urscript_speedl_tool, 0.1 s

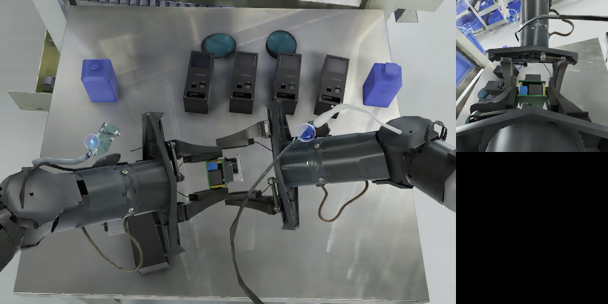R 16 583 236, -88 46 8, -15 -44 88, 58. L -8 543 215, 79 49 36, 16 40 -90, 34. Camera 712, 2 91 41, 100 -2 0

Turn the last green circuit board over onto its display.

speedl(in_tool([-0.028, 0.027, -0.159, -0.11, -0.06, 0.06]), a=5) # right
rq_move(81) # right
speedl(in_tool([-0.021, 0.009, 0.014, 0.00, -0.08, -0.08]), a=5) # left
rq_move(255) # left
